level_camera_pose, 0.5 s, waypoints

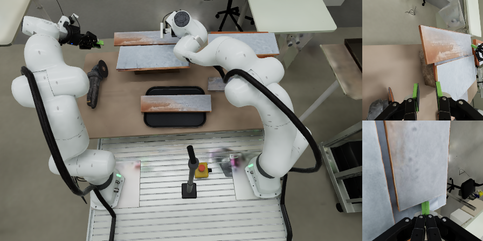R -8 928 975, 0 82 57, -1 -57 82, 1. L -468 887 880, 71 64 28, 68 -73 -4, 34. Camera 1069, -1 91 42, 100 2 0
R498732494500582557499443582001 L383722470571564528568427496034

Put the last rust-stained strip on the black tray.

R500726494499582557499443582000 L387732486597512521512401499029
